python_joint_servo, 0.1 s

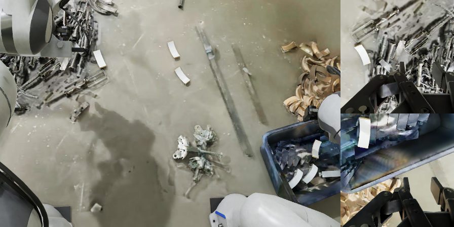R joints -22 -29 -15 -162 -10 134 -19, 287 -507 180, 2 0 -100, 17 99 0, 35. L joints 4 -3 -8 -135 -2 132 -4, 492 272 188, 0 -1 -100, 0 100 -1, 44. Camera 111 122 1046, 21 -20 -96, -5 -98 20
right.servo_j([-0.377, -0.514, -0.266, -2.824, -0.180, 2.345, -0.337])
right.gripper.move(0.035)
left.servo_j([0.073, -0.052, -0.142, -2.358, -0.034, 2.310, -0.069])
left.gripper.move(0.044)

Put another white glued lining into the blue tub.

right.servo_j([-0.200, -0.451, -0.157, -2.813, -0.114, 2.373, -0.313])
right.gripper.move(0.046)
left.servo_j([0.095, -0.343, -0.093, -2.639, -0.058, 2.302, 0.022])
left.gripper.move(0.043)
